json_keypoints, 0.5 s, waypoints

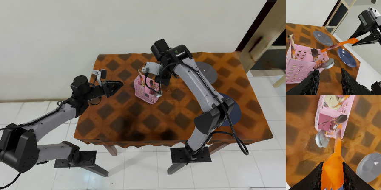R 316 -156 283, 36 4 -93, 89 -32 33, 26. L 300 55 273, 44 -89 -11, -71 -41 57, 32. Camera -167 -47 870, 55 -2 -83, -3 -100 0
{"right": {"points": [272.8, -160.8, 395.3, 295.2, -148.2, 275.8, 336.1, -162.9, 290.8]}, "left": {"points": [247.2, 162.3, 285.8, 281.3, 44.4, 287.9, 317.9, 65.8, 258.4]}}

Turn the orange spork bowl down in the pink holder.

{"right": {"points": [252.1, -189.0, 431.7, 300.8, -127.8, 337.9, 333.8, -156.3, 347.1]}, "left": {"points": [247.9, 163.0, 326.0, 277.4, 44.9, 341.3, 304.6, 57.5, 299.2]}}
